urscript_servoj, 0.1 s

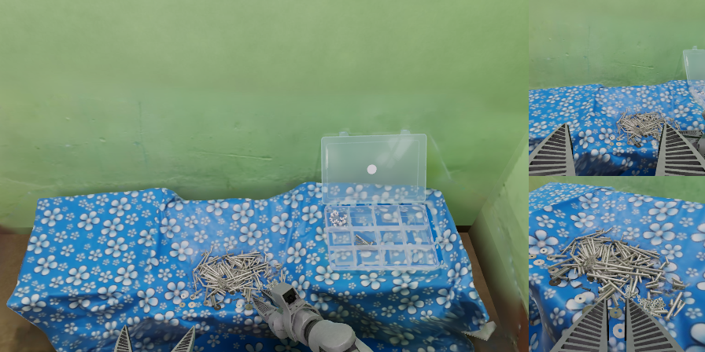R joints -58 -2 -23 -99 -13 -36 20, 521 68 14, 62 50 -60, 63 -78 0, 23. L joints 129 -3 -9 -162 -5 17 -6, 329 259 260, 92 0 -40, -1 -100 -2, 119. Camera -11 41 1098, 66 1 -75, 0 -100 -2
servoj([-1.0151, -0.0371, -0.3962, -1.7348, -0.2348, -0.6311, 0.3522]) # right
rq_move(207) # right
servoj([2.2471, -0.0478, -0.1496, -2.8337, -0.0806, 0.2983, -0.1027]) # left
rq_move(2) # left

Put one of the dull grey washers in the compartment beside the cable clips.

servoj([-1.0163, -0.0377, -0.3987, -1.7346, -0.2369, -0.6373, 0.3500]) # right
rq_move(242) # right
